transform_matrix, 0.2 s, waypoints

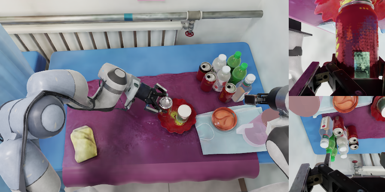R 350 -361 403, 49 0 -87, 0 100 0, 88. L 449 -68 143, -38 -84 -38, 91 -41 0, 65. Camera 1 42 1142, 45 0 -89, -4 -100 -2
right matrix: -0.872 -0.002 0.489 0.350 -0.002 1.000 0.000 -0.361 -0.489 -0.001 -0.872 0.403; gripper: 0.088
left matrix: 0.160 0.911 -0.380 0.449 0.347 -0.412 -0.842 -0.068 -0.924 0.003 -0.382 0.143; gripper: 0.065

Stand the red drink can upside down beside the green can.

right matrix: -0.875 0.005 0.483 0.351 0.005 1.000 -0.002 -0.362 -0.483 0.001 -0.876 0.403
left matrix: 0.154 0.912 -0.380 0.455 0.352 -0.410 -0.841 -0.072 -0.923 -0.004 -0.385 0.140; gripper: 0.064
